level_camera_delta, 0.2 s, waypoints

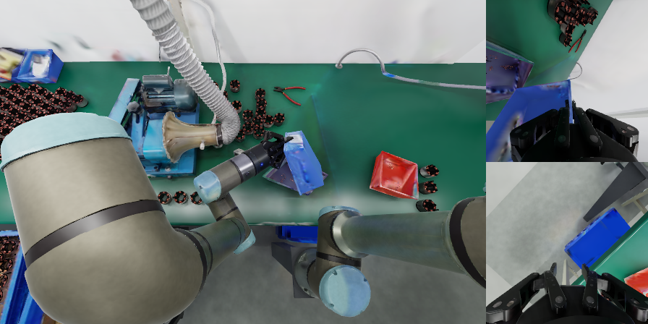R 728 678 -105, 0 100 1, -70 -1 72, 58. L 148 562 264, 79 24 56, -28 -68 68, 7. Camera 788, 0 95 32, 100 0 0

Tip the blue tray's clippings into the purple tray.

R500500500500499500499 L497501499500500499493
